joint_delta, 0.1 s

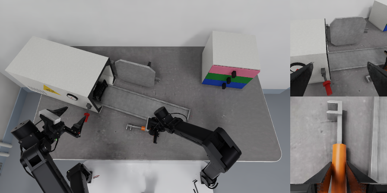R joints 41 99 48 -9 -23 -35, 245 -11 20, 7 58 -81, 99 -14 -2, 22. L joints 39 46 62 -60 57 39, 233 292 309, 81 -42 -41, -45 -89 2, 87. Camera -3 3 982, 42 0 -91, 0 -100 0

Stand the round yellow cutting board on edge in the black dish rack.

R500502501493498498478 L500500500500500500501
